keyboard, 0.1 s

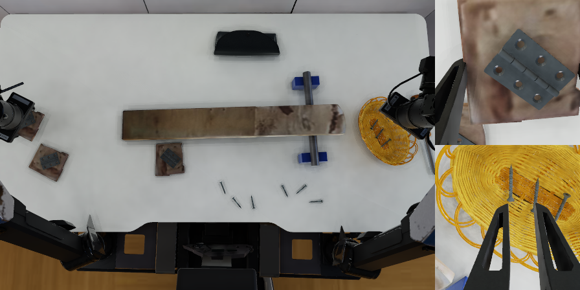R 413 742 172, 12 98 17, 79 0 -61, 19. L -493 795 176, -23 97 10, 45 1 89, 72. Camera 840, 0 99 14, 100 0 0

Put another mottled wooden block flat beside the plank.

L> x14
